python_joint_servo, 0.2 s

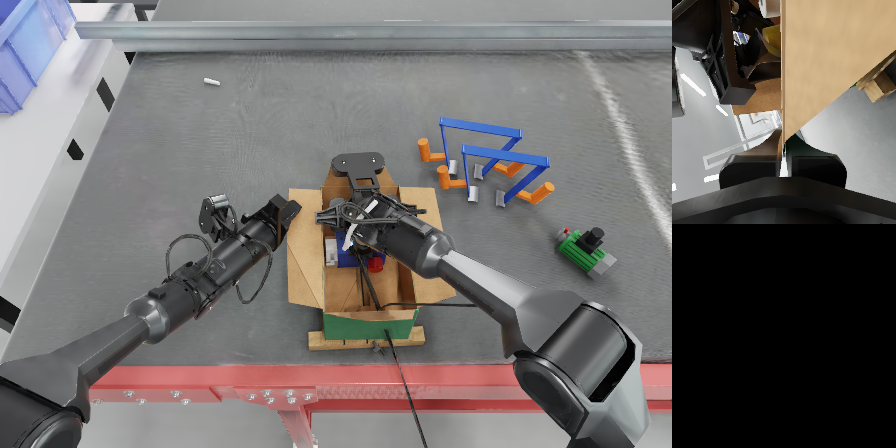R joints 34 107 -86 -35 43 55, 452 -96 125, 65 0 -76, 1 100 1, 42. L joints -26 103 -60 27 -27 -94, 442 23 161, 75 -62 -25, 1 38 -93, 3. Camera 0 -9 746, 57 -5 -82, -10 -99 -1
right.servo_j([0.588, 1.862, -1.497, -0.611, 0.744, 0.957])
right.gripper.move(0.042)
left.servo_j([-0.453, 1.798, -1.039, 0.476, -0.467, -1.641])
left.gripper.move(0.003)

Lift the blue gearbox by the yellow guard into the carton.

right.servo_j([0.587, 1.865, -1.500, -0.597, 0.767, 0.949])
right.gripper.move(0.000)
left.gripper.move(0.000)
